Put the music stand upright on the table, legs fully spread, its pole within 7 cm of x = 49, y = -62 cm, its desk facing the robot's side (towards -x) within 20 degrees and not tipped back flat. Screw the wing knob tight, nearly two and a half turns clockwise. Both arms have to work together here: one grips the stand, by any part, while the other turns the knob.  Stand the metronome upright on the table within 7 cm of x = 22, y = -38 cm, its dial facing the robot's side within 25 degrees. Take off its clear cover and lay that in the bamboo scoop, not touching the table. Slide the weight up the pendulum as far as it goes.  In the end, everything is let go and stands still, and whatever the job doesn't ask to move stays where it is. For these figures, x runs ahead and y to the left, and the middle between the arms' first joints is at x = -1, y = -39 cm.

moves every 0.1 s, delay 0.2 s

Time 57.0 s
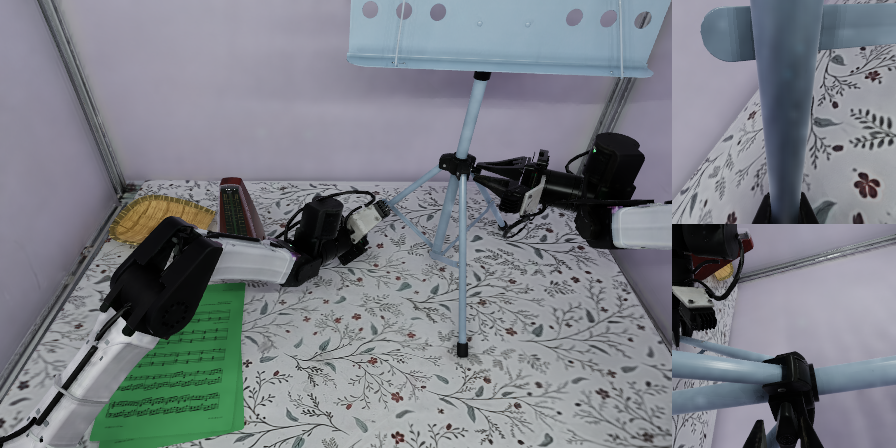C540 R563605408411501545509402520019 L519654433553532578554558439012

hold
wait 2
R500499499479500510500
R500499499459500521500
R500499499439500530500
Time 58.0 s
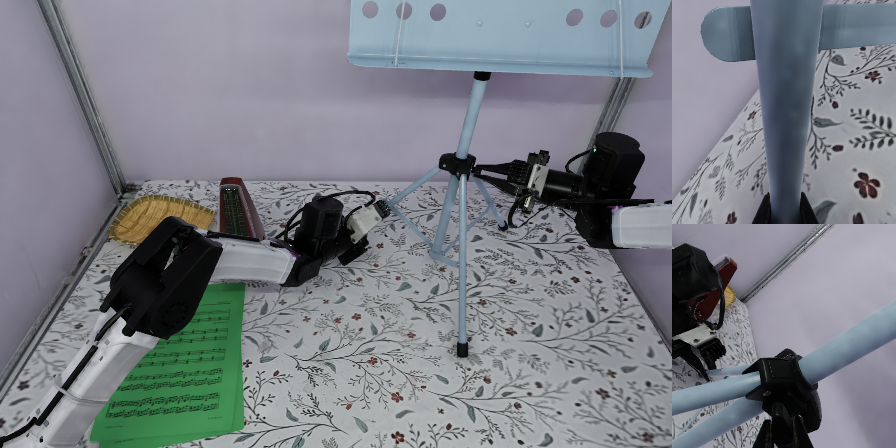C540 R563604408411501545530428563012 L519654433553532578554558439012

R500499500420500539500
R501498500420501539500
R501498501419501539500
R501498501419501539500
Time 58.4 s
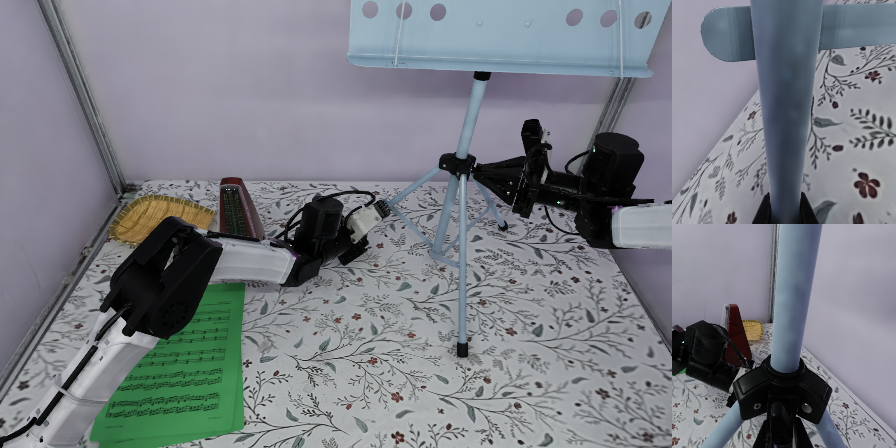C540 R563604408410502544544499590012 L519654433553532578554558439012

R501498502419502539500
R502498502419502539500
R502498503419502539500
R502499503419502539500
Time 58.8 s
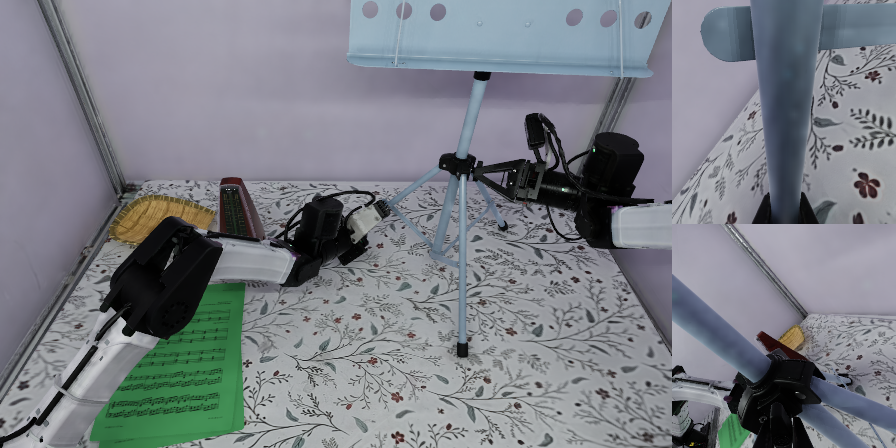C540 R563604407410501543531572562012 L519654433553532578554558439012

R502499503418502539500
R502500503439502529500
R503500503461502519500
R503500503479502510500
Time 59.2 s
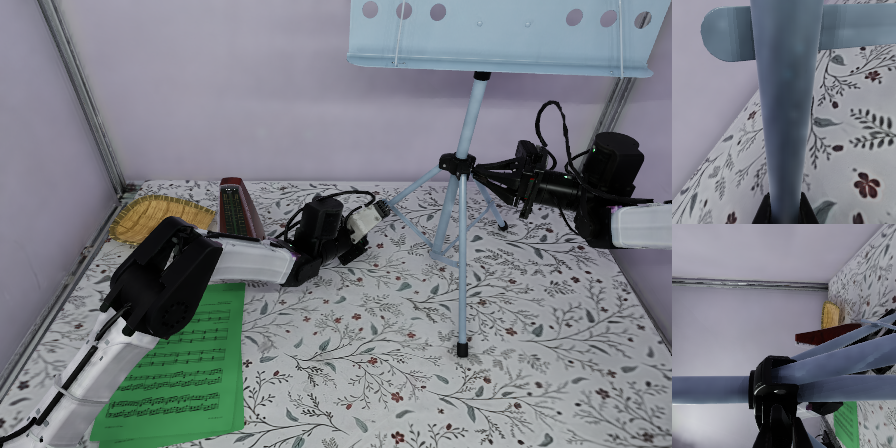C540 R563604407410501543499600496012 L519654433553532578554558439012

R503501503489502505500
R502501503494502503500
R503501503497502501500
R503501503498502501500
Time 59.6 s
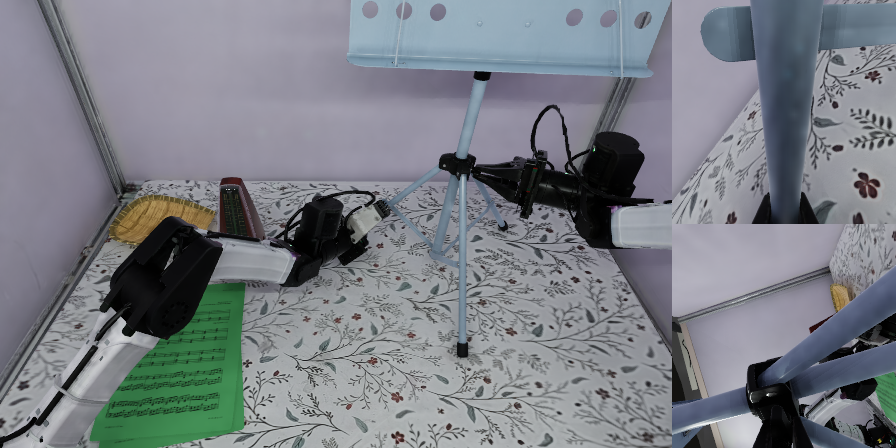C540 R563604408410501543488596473012 L519654433553532578554558439012

R503501503
R502501502
R502501502
R502501502
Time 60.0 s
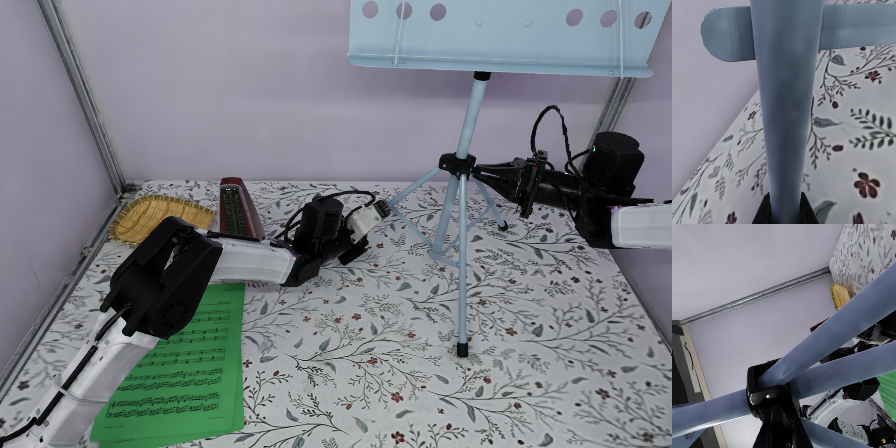C540 R563604408410501544487595472012 L519654433553532578554558439012

R502501502
R502501502
R502501502
R502501502
R502500501
hold
R506500497500500500540
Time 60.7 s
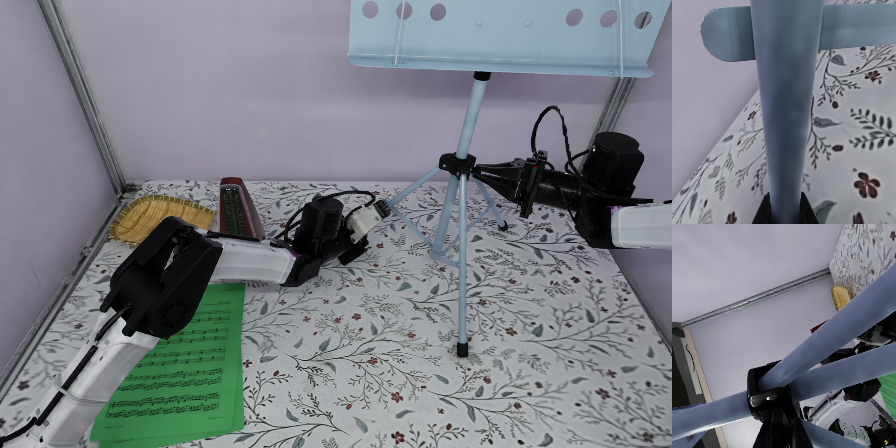C540 R563604408410501544487595471012 L519654433553532578554558439012

R512500494500500500540
R514500493521500490534
R514500490542499479509
R514498489562499470506
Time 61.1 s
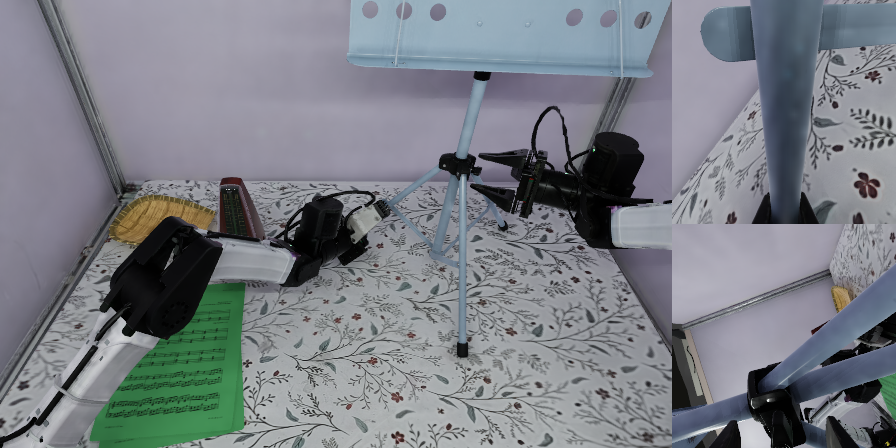C540 R564605408411501545486595471052 L519654433553532578554558439012

R512495488573498465500
R507493487578497462500
R504490488582496461500
R502489488584496460500
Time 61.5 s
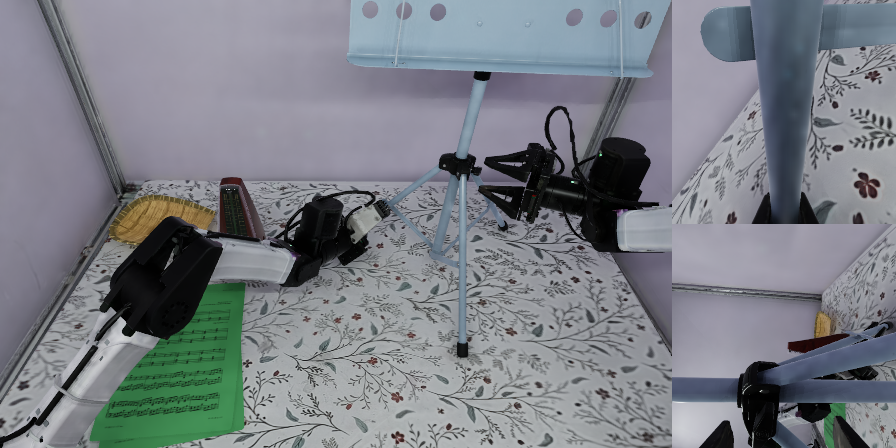C540 R567607409412502547511598516059 L519654433553532578554558439012

R502489489584497459500
R501489490585497459500
R499489491586497459500
R496489492587497458500
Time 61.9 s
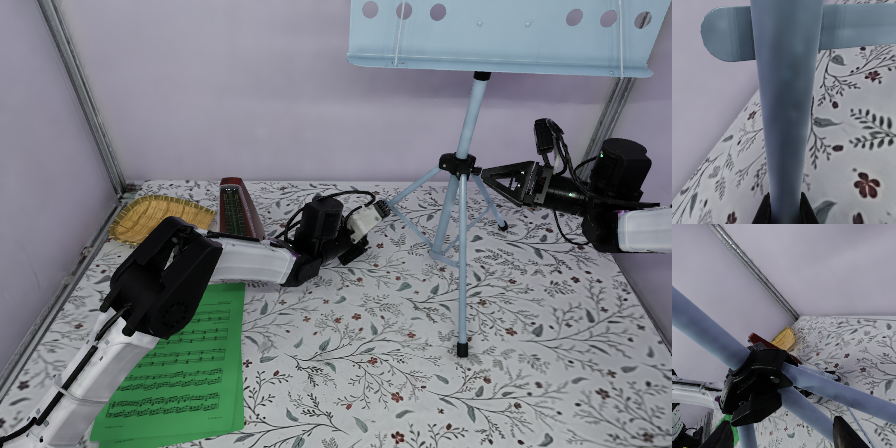C540 R567607408412502547540557572059 L519654433553532578554558439012

R493489494587497458500
R492489495588497458500
R491489497589497458500
R488489498589497457500
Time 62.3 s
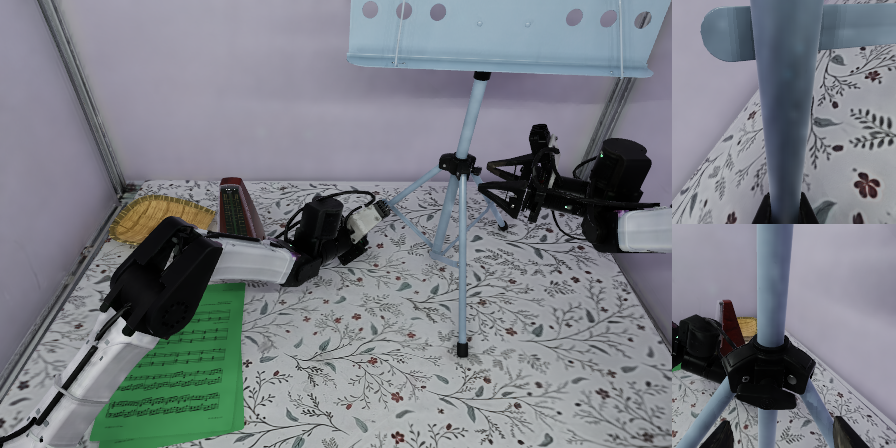C540 R567607408412502547546482587059 L519654433553532578554558439012

R486489500589497457500
R489489500569498468500
R493492500547498478500
R496495499527499487500
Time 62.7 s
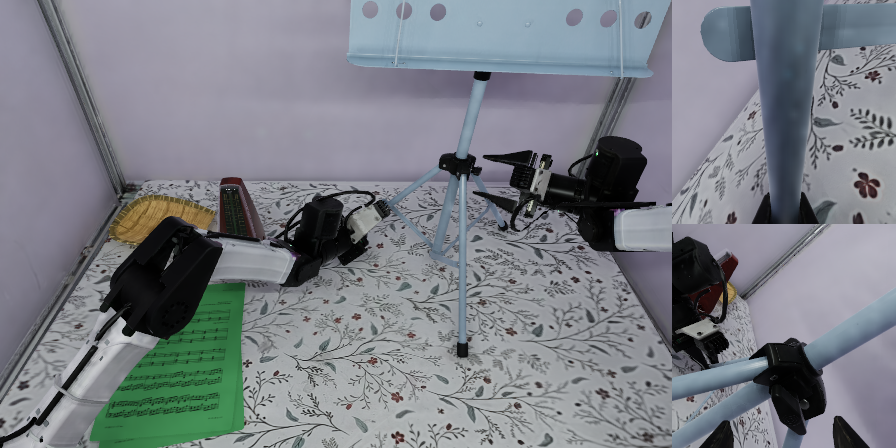C540 R565606408411502546524416549059 L519654433553532578554558439012

R498495499515499493500
R498496498509499496500
R498495498505498498500
R498496498504498499500
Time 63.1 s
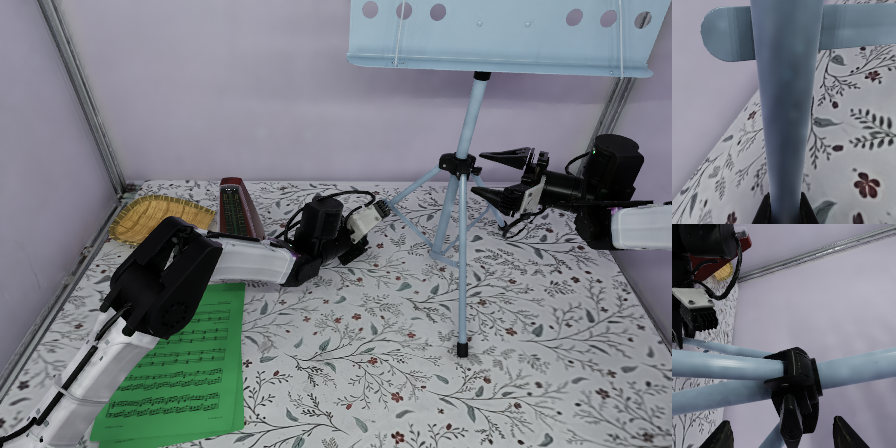C540 R564605408411502546510403524059 L519654433553532578554558439012

R498495498503498499500
R498496497
R498495497
R498495497
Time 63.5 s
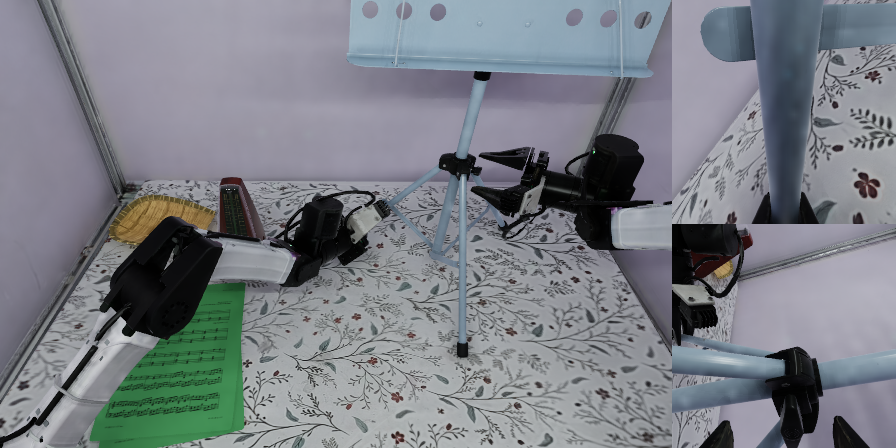C540 R564605408411502546509403522059 L519654433553532578554558439012

R498495497
R498495497
R498496497
R498496497
R498496497
R498496498
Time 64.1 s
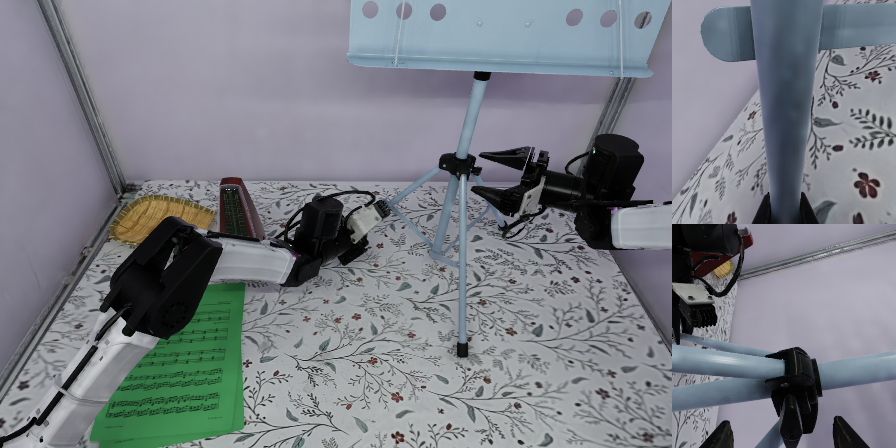C540 R564605408411502546509403521059 L519654433553532578554558439012

R498496498
R498496497
R498498497
R498498497
R498498497
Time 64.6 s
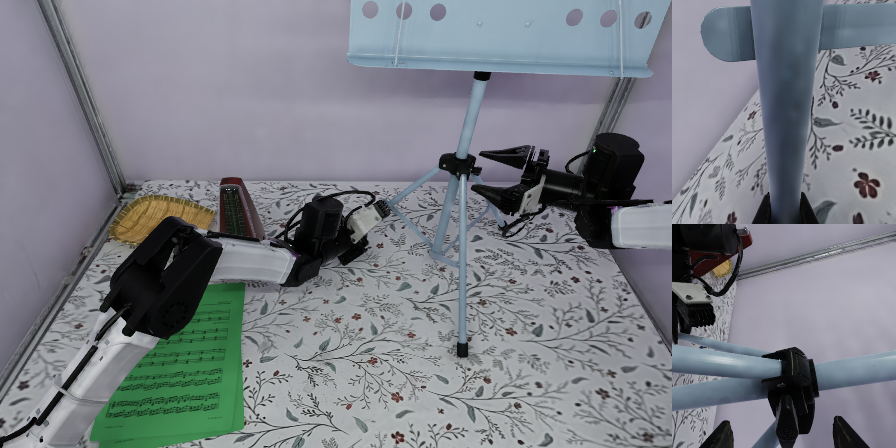C540 R564605409411501546509402520059 L519654433553532578554558439012

R498498497
R498498497
R498498497
R498498497500499500460
R499498498500499500460
R499498498500499500465
R499498498500499500491
R499497498501499500494
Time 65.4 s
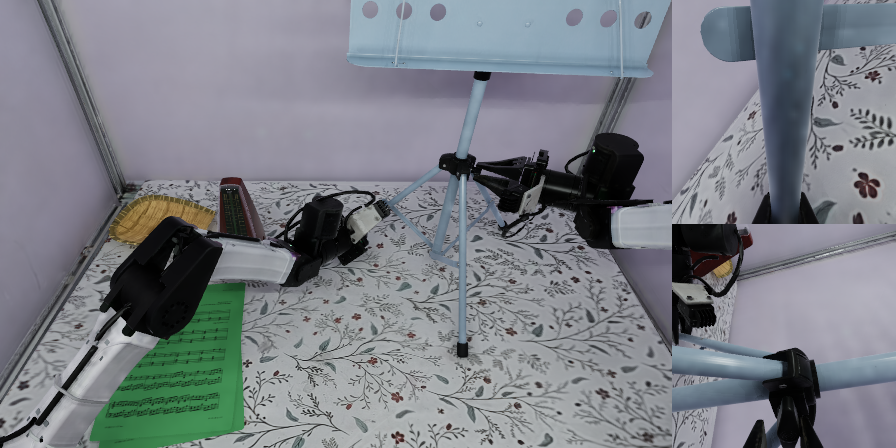C540 R564605409411502546509402520019 L519654433553532578554558439012

R499498498
R499498498
R499498498
R499498498479499511500
R499498498458499521500
R499499498440499530500
